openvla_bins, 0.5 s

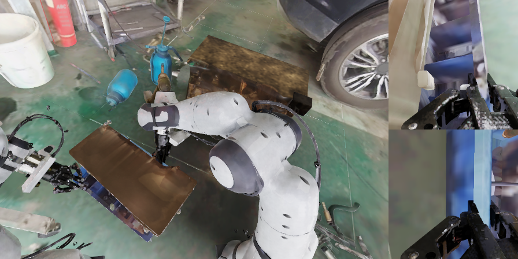R -154 165 884, -11 93 35, -37 29 -88, 18. L -457 234 782, 70 56 44, -53 82 -21, 16. Camera 920, 14 -58 -80

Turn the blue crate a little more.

132 134 127 127 126 123 2 124 122 133 126 127 129 0
